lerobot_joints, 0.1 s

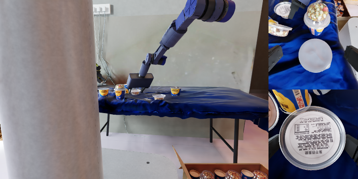R joints -34 97 67 -51 7 23 -11, 535 -39 25, 56 33 -76, 50 -87 -1, 82. L joints 27 89 -65 -69 -51 66 73, 412 153 112, 7 -70 -71, -99 -11 1, 81. Camera -411 -202 217, 97 18 -18, 18 -98 0
{"right_j1.pos": -33.7, "right_j2.pos": 96.8, "right_j3.pos": 66.8, "right_j4.pos": -51.2, "right_j5.pos": 6.8, "right_j6.pos": 23.2, "right_j7.pos": -11.5, "right_grip.pos": 100, "left_j1.pos": 26.9, "left_j2.pos": 89.4, "left_j3.pos": -65.3, "left_j4.pos": -68.6, "left_j5.pos": -50.5, "left_j6.pos": 66.1, "left_j7.pos": 72.5, "left_grip.pos": 99}

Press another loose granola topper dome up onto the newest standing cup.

{"right_j1.pos": -32.9, "right_j2.pos": 97.0, "right_j3.pos": 66.8, "right_j4.pos": -49.9, "right_j5.pos": 7.0, "right_j6.pos": 22.4, "right_j7.pos": -11.8, "right_grip.pos": 100, "left_j1.pos": 26.9, "left_j2.pos": 89.4, "left_j3.pos": -65.3, "left_j4.pos": -68.6, "left_j5.pos": -50.5, "left_j6.pos": 66.1, "left_j7.pos": 72.5, "left_grip.pos": 100}
